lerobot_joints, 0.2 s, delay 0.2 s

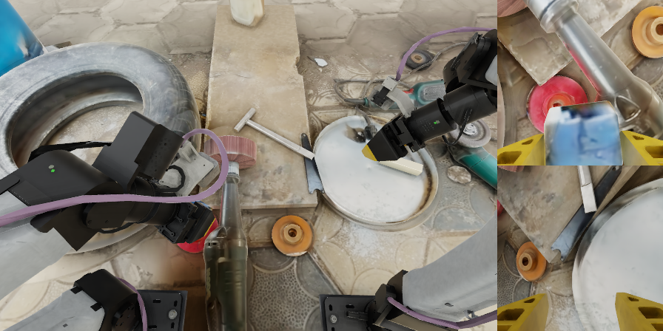R joints -19 102 76 -74 -34 -63, 299 -233 162, 3 58 -81, 67 -62 -41, 47. L joints -30 54 41 -56 8 3, 160 109 161, 22 -30 -93, -58 -80 12, 50. Camera 2 -1 625, 48 2 -88, 2 -100 -1
{"right_j1.pos": -18.5, "right_j2.pos": 102.4, "right_j3.pos": 75.8, "right_j4.pos": -73.8, "right_j5.pos": -34.0, "right_j6.pos": -63.1, "right_grip.pos": 50, "left_j1.pos": -30.2, "left_j2.pos": 54.2, "left_j3.pos": 40.7, "left_j4.pos": -56.2, "left_j5.pos": 8.4, "left_j6.pos": 2.8, "left_grip.pos": 53}

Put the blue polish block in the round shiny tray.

{"right_j1.pos": -4.9, "right_j2.pos": 90.8, "right_j3.pos": 68.1, "right_j4.pos": -73.5, "right_j5.pos": -46.1, "right_j6.pos": -21.2, "right_grip.pos": 50, "left_j1.pos": -39.8, "left_j2.pos": 67.2, "left_j3.pos": 41.2, "left_j4.pos": -20.7, "left_j5.pos": 17.6, "left_j6.pos": 22.3, "left_grip.pos": 48}
